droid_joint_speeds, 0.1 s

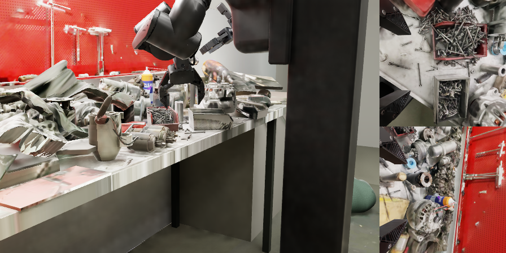R joints 21 -8 -30 -153 11 68 52, 378 -349 279, 80 17 -58, 23 -97 3, 103. L joints -2 35 -32 -137 70 84 37, 221 40 96, 20 -38 -91, -74 -66 11, 103. Camera -520 1147 289, 53 -83 -19, -84 -54 0

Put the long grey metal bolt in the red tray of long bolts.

[0.00, 0.00, 0.00, 0.00, 0.00, 0.00, 0.00, 0.00, -0.91, 0.08, -1.00, 0.07, -0.52, 0.28, -0.66, 0.38]
